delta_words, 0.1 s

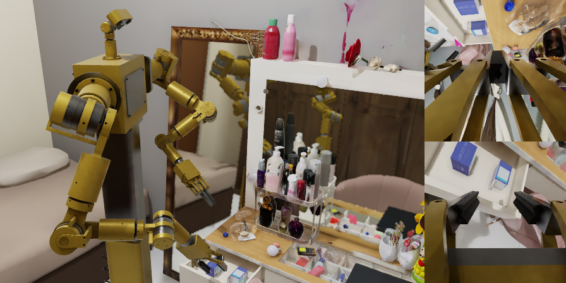R 16 946 1184, 46 81 36, 88 -37 -30, 60. L -3 817 1468, 63 57 -54, 65 0 76, 0. Camera 1104, 0 34 94, 100 0 0

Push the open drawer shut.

R left 20 down 1 near 25 tipnear 4 ccw 1 tipright 1 open 1 L right 0 open 1
